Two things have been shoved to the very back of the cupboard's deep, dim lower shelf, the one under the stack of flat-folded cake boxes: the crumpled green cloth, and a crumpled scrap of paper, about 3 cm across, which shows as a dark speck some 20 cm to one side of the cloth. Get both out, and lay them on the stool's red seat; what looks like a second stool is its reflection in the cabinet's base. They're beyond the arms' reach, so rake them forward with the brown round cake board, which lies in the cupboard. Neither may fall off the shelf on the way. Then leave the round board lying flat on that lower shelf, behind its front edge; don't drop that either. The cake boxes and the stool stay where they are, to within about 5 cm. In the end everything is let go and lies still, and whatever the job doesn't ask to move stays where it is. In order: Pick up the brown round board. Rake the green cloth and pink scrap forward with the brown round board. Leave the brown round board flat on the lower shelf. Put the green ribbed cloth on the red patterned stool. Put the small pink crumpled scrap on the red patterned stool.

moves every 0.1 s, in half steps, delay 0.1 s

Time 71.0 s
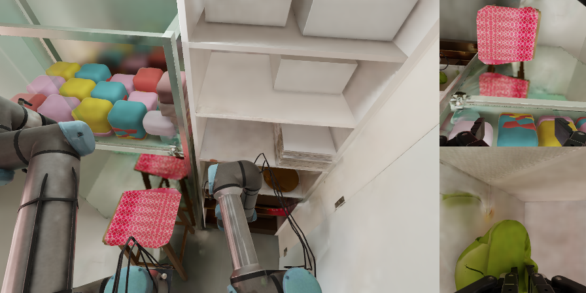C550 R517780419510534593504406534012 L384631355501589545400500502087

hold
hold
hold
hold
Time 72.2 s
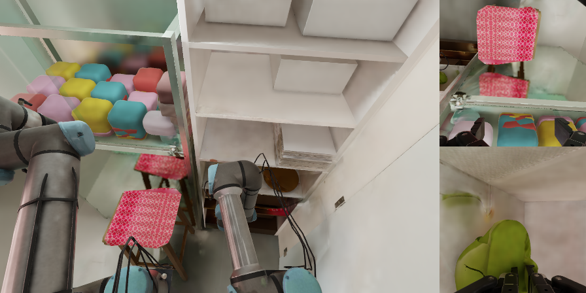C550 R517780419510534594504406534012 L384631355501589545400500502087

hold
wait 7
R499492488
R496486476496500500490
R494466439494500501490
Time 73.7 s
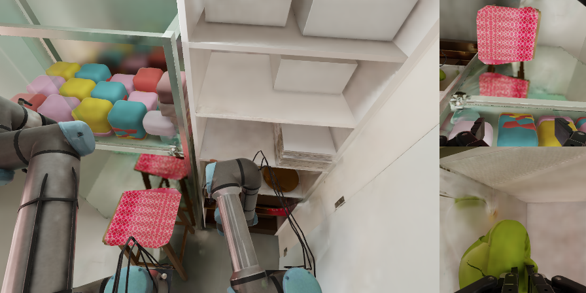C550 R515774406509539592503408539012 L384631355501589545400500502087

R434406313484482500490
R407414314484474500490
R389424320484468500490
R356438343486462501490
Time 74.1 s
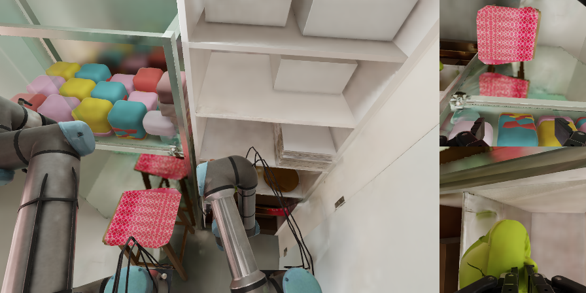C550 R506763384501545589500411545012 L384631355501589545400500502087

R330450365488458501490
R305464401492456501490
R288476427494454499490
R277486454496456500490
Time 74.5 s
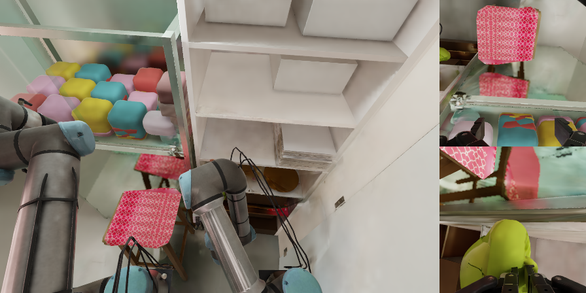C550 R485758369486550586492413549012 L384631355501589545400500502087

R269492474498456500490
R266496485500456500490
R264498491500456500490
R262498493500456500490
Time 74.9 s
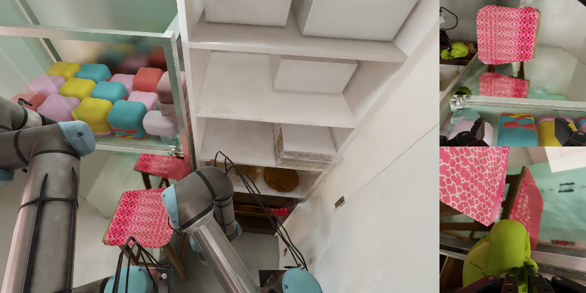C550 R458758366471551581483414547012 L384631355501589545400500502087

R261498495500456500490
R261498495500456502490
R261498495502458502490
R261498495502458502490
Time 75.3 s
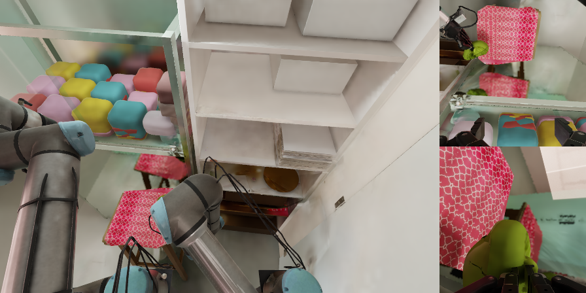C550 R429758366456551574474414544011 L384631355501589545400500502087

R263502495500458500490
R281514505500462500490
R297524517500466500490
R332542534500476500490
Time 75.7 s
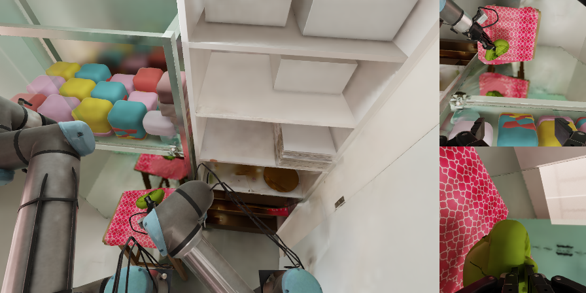C550 R402759366444550566468413539011 L384631355501589545400500502087

R363558547500484500490
R408570539500490500490
R445576525
R490578495
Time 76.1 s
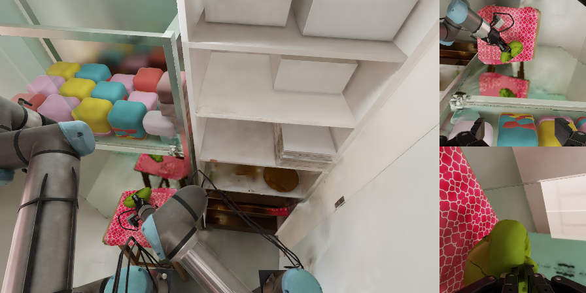C550 R387766371440550562465413536011 L384631355501589545400500502087

R523576468
R545572448
R558568437
R563566434
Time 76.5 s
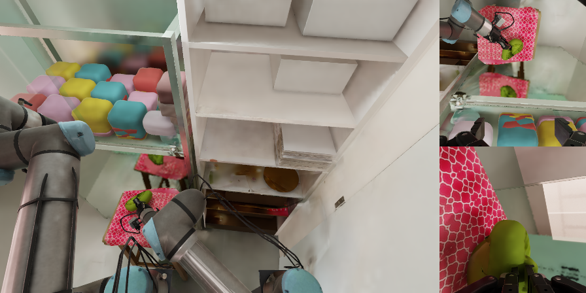C550 R389775367439550562465413536011 L384631355501589545400500502087

R562562436
R556558441
R551556449
R540548458
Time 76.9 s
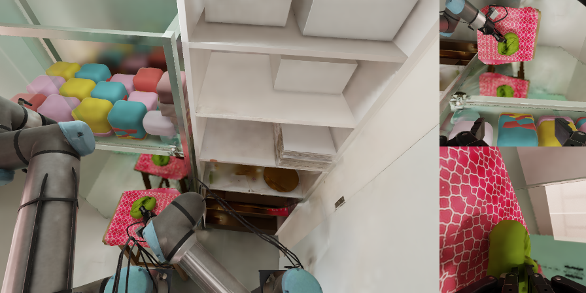C550 R397783360439550562465413536011 L384631355501589545400500502087

R534542465
R522530476
R513520485
R509510491
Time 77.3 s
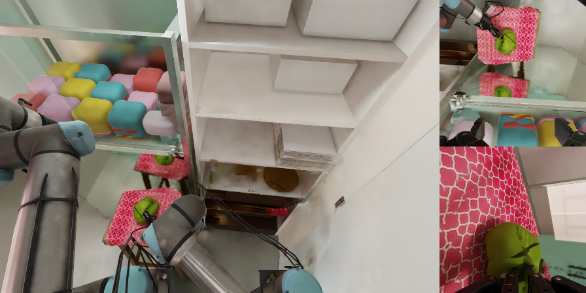C550 R400787356439550562465413536011 L384631355501589545400500502087

R504506496
R502502498
hold
hold
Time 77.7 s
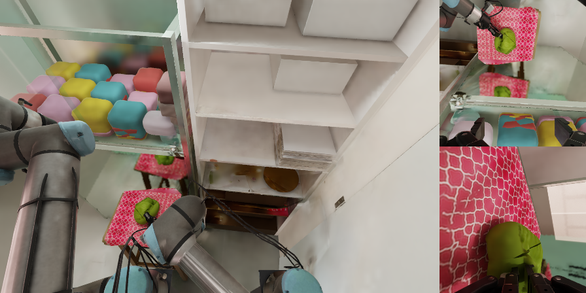C550 R401788355439550562465413536011 L384631355501589545400500502087

hold
R500500498500500500540
R500500500500500500540
R500500500500500500540
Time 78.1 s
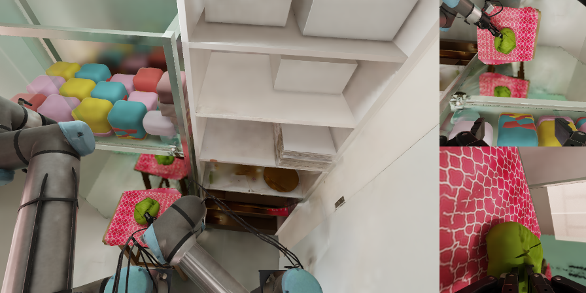C550 R401788355439550562465413536011 L384631355501589545400500502087

R500500500500500500540
R500500500500500500540
R500500500500500500532
R500500500500500500518
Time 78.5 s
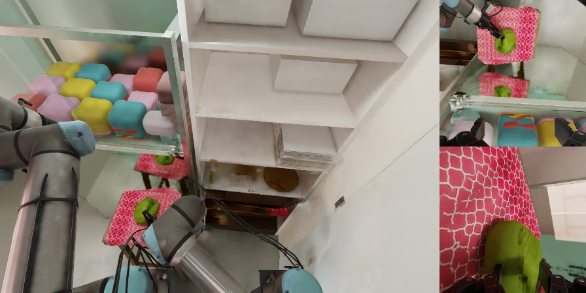C550 R401788355439550562465413536051 L384631355501589545400500502087

R500500500500500500517
R500500500500500500508
hold
hold
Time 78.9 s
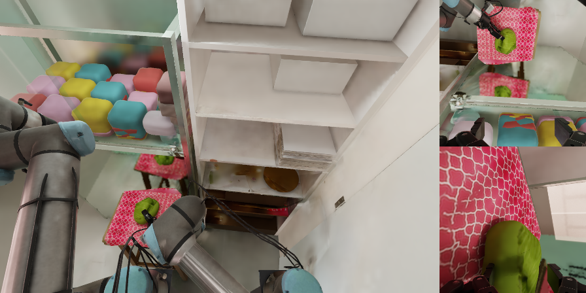C550 R401788355439550562465413536068 L384631355501589545400500502087

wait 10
R509496491
R518494482
R542486460
R562476442
R584470446500498496500
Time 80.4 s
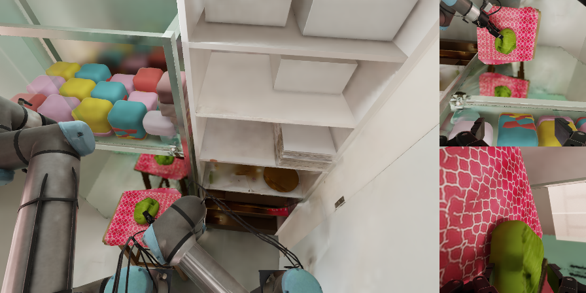C550 R404788352440551562465414536068 L384631355501589545400500502087

R603468458501498492500
R632470487502494482500
R657470513501492474500
R679470535501490468500
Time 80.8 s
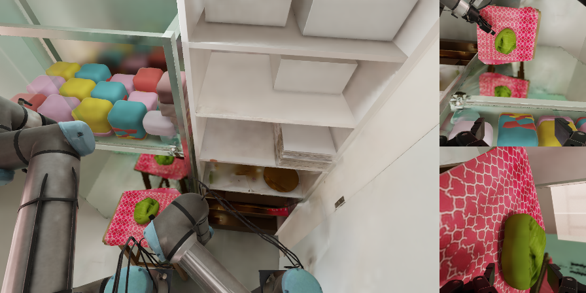C550 R418785348441553561460416536068 L384631355501589545400500502087

R696470547499488464500
R708470554500488462506
R714472557500488460506
R715472559500488460507
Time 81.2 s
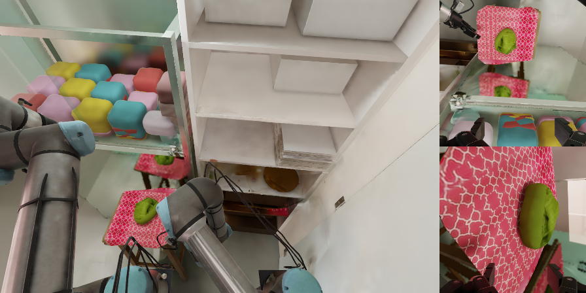C550 R442782354448562558446423534068 L384631355501589545400500502087

R717472559500486460507
R717472559500486460500
R717472559500486460500
R719474561500486460500
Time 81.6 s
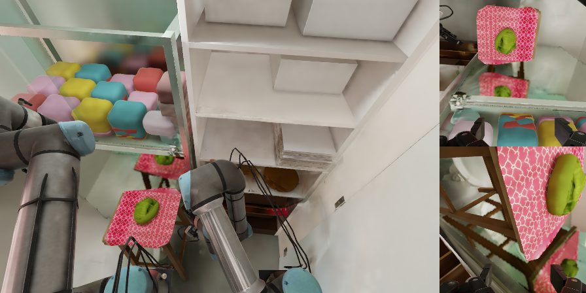C550 R468779361456571555431434530075 L384631355501589545400500502087

R719476563500486458500
R716484571498486458505
R714490577498486458505
R708502588498486458506
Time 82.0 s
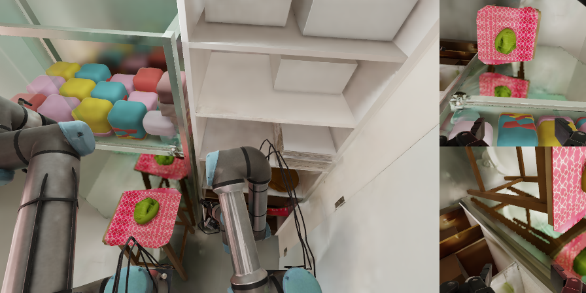C550 R495777369467578553419447526075 L384631355501589545400500502087

R706512596500486458506
R699524608500488458500
R694534617500488458500
R687544629500488460500
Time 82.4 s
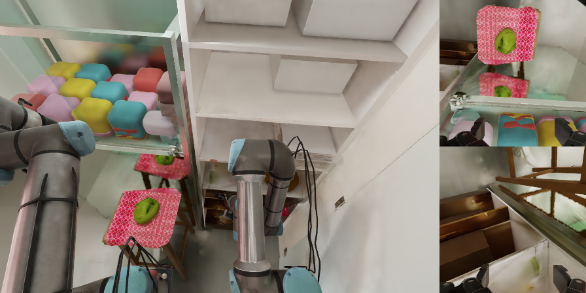C550 R519779381478583551410463522081 L384631355501589545400500502087

R680552636500488460500
R675558641500486460500
R673562643500486460500
R664564636498488462500
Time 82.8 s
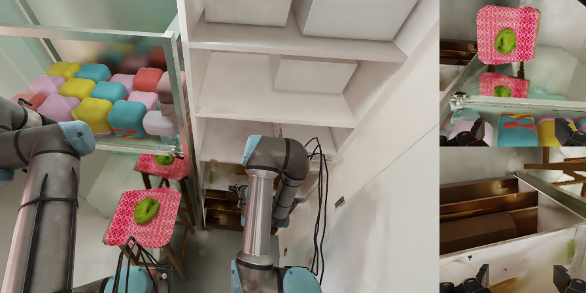C550 R540786397490586550404479517081 L384631355501589545400500502087

R656560630497488464500
R636552614499490468500
R617546598499492472500
R589534575500494478500
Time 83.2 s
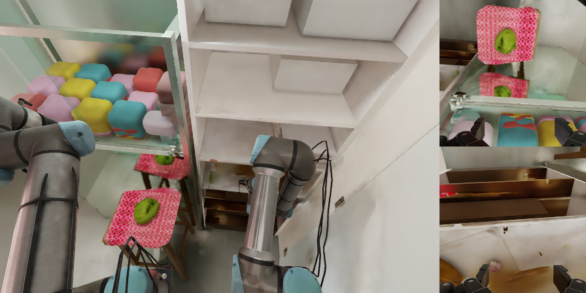C550 R558793412500587550401493512081 L384631355501589545400500502087

R567526557500496484500
R543516536499496490500
R526510521501498494500
R513506511
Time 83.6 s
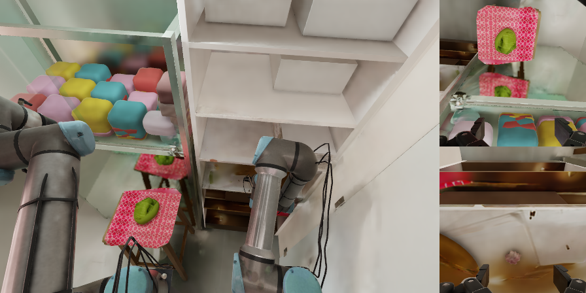C550 R565796419505587550401499510081 L384631355501589545400500502087

R508502505
R504502502
R504500502
hold
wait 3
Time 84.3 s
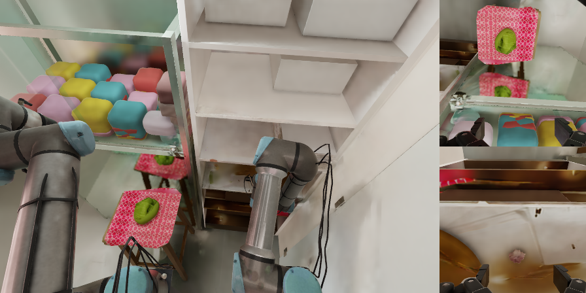C550 R566796420505586550401500510081 L384631355501589545400500502087

hold
R501508506
R503516514
R507538531
R512558545
R511566549
R511570549
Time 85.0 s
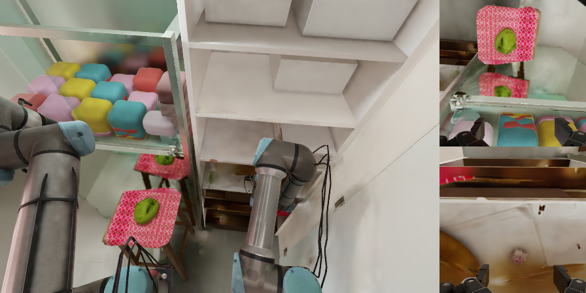C550 R567801424505586550401500510081 L384631355501589545400500502087

R508562541
R505554535
R501544526
R500536520
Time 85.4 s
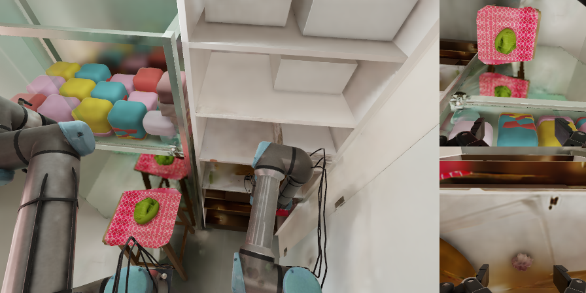C550 R569808429505586550401500510081 L384631355501589545400500502087

R499526514
R499516508
R500510504
R498506502
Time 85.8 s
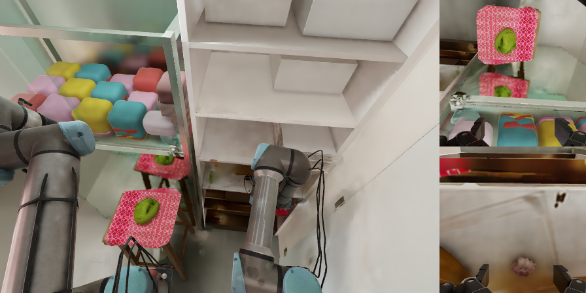C550 R569811430505586550401500510081 L384631355501589545400500502087

hold
hold
hold
hold
R500500498498500500460
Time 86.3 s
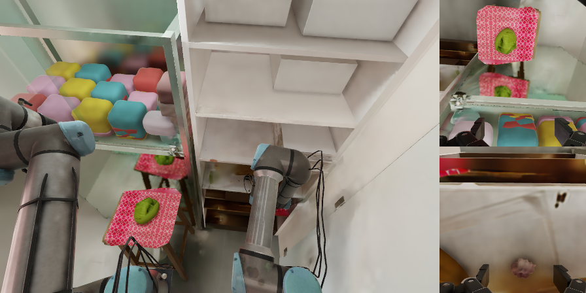C550 R569811430505586550401500510081 L384631355501589545400500502087

R500500498498500500460
R500498500500500500460
hold
R502496502500500500460
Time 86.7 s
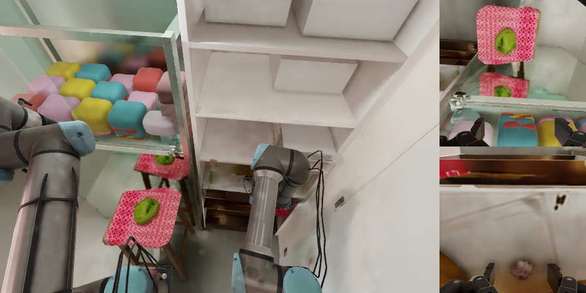C550 R568812430505587549401500510054 L384631355501589545400500502087

R502496502500500500460
R502498500500500500460
R502498500500500500460
R500500500500500500470
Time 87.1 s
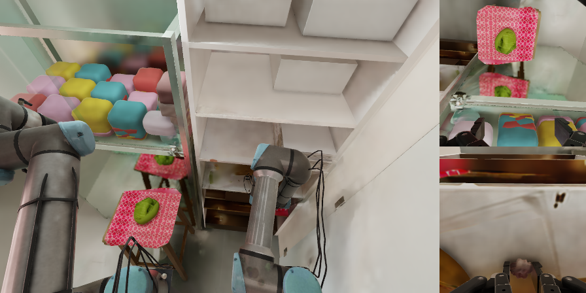C550 R569811430505587549401500510027 L384631355501589545400500502087

R500500500500500500473
R500500500500500500473
R500500500500500500473
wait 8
R500492498
R500482498504500500490
R498466496506500501490
R499450494510500499490
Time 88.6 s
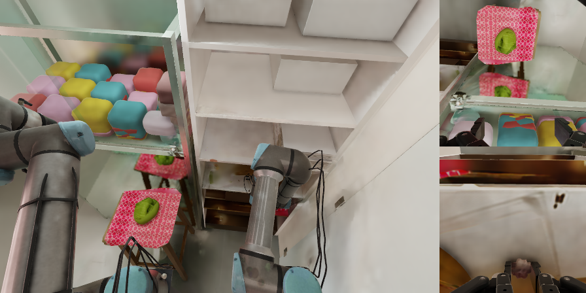C550 R569810430505587550401500510027 L384631355501589545400500502087

R499450494510500499490
R500454496508500499490
R500468498506500499490
R500478498
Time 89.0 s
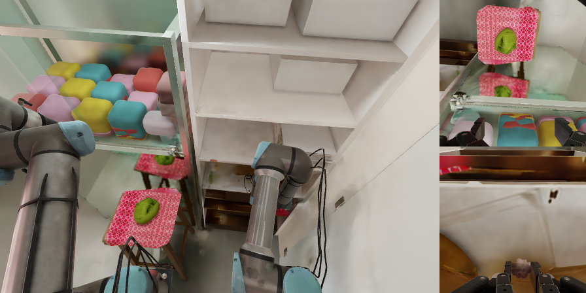C550 R568805429505585553401500510027 L384631355501589545400500502087

R500488500
R500494500
hold
hold
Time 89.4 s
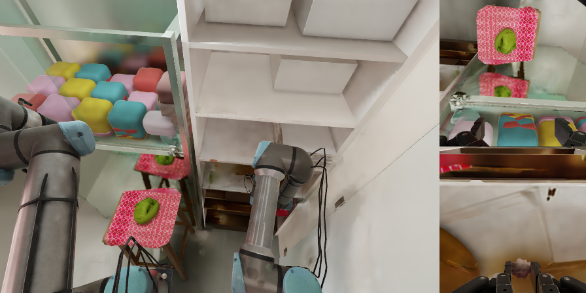C550 R568803429506584554401500510027 L384631355501589545400500502087

hold
R497494488
R496488476
R490474439498500502490
R483460404496500502490
R475444365494500501490
R466432336492500501490
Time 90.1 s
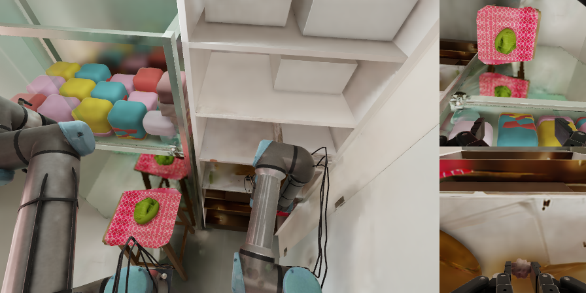C550 R567800421505585553401500510027 L384631355501589545400500502087

R442430330492498501490
R420430332494498501490
R381440356494496501490
R347450377496494500490
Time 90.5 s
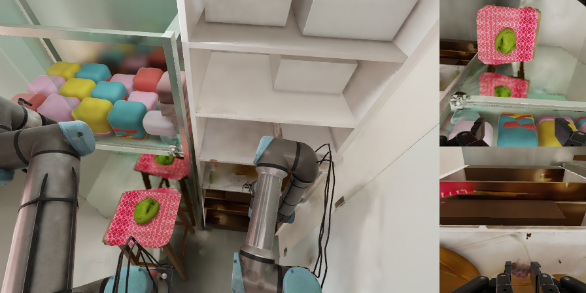C550 R559791401505586551400500509027 L384631355501589545400500502087

R321460400498494500490
R301466415498492500490
R290472423500492500490
R286474429500492500490
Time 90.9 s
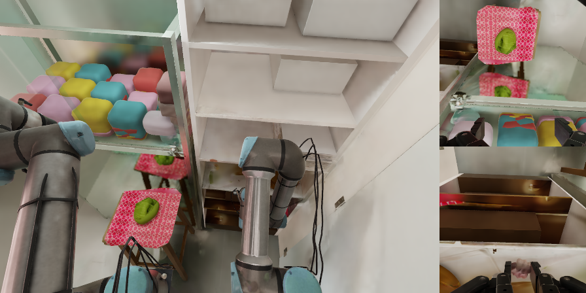C550 R537786389503587550400500506027 L384631355501589545400500502087

R281476437500490500490
R278478444500488500490
R275482456500486500490
R272484468500484500490
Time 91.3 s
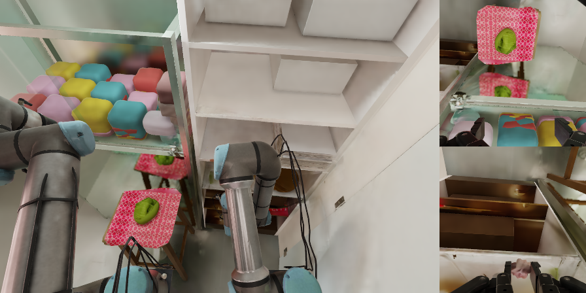C550 R511783382501587550400500502027 L384631355501589545400500502087

R271488482500480500490
R270492494500476500490
R268494506500474500490
R268496514500472500490
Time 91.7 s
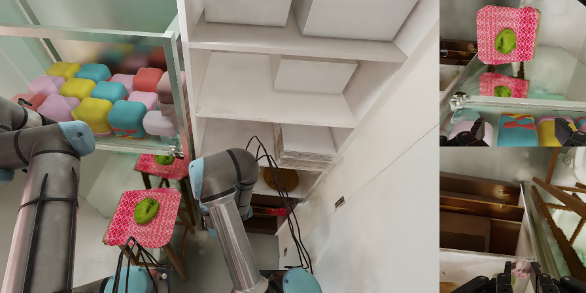C550 R484782381497587550400500493027 L384631355501589545400500502087

R267498520500470500490
R269498524500470500490
R275502524498470500490
R281506523498470500490
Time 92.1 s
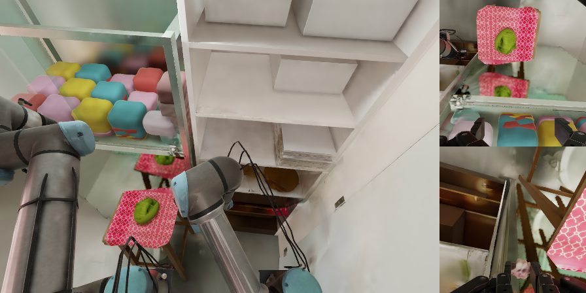C550 R456781384490586550402500481027 L384631355501589545400500502087

R305518519498472500490
R328530518498476500490
R374554512498482500490
R413576506500488500490
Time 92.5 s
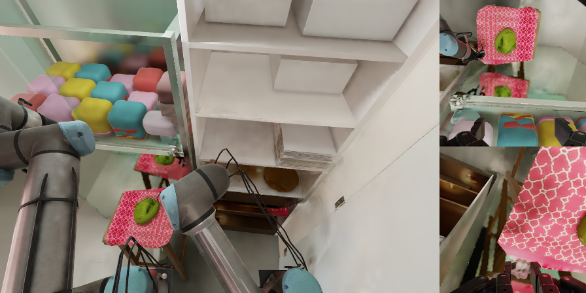C550 R433783387485586548405500470027 L384631355501589545400500502087

R450588501500492500490
R472594499
R486584499
R494570497
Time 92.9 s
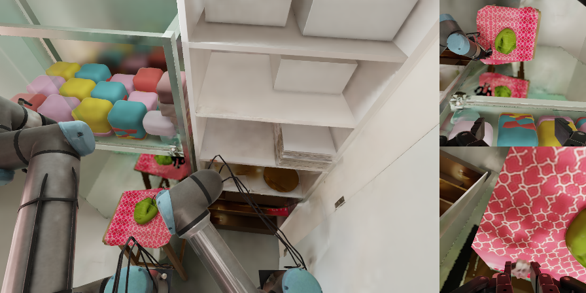C550 R427793387483586548406500467027 L384631355501589545400500502087

R498550498
R498534496
R500520496
R500514496
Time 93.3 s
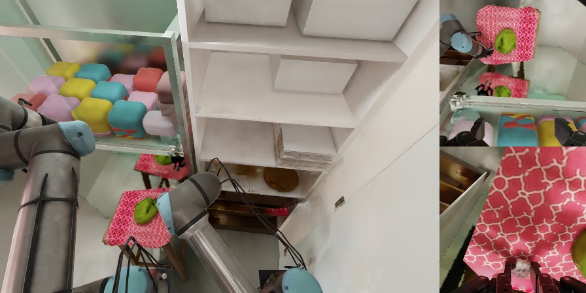C550 R427798387483586548406500467027 L384631355501589545400500502087

R500510496
R500508498
R500506498
R500504498
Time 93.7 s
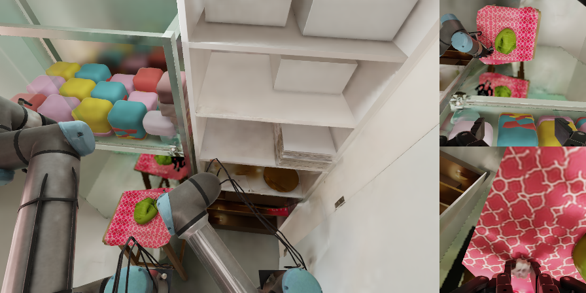C550 R427799387483586547406500467027 L384631355501589545400500502087

hold
hold
R500500500500500500530
R500498500500500500530
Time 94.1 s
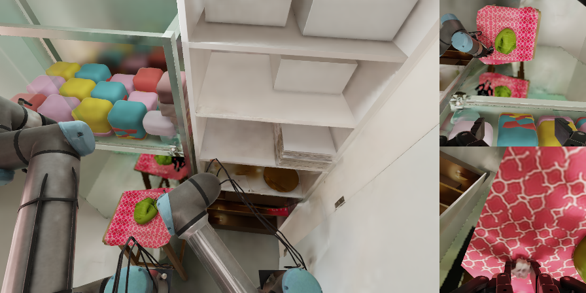C550 R427799387483586547406500467027 L384631355501589545400500502087

R500498500500500500530
R500498500500500500530
R500498500500500500523
R500498500500500500508
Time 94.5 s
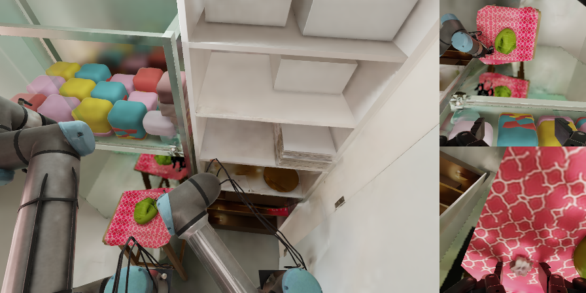C550 R427799387483587547406500467057 L384631355501589545400500502087

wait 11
R500490498
R503478494
R505442486500500500513
R508410479500500500513
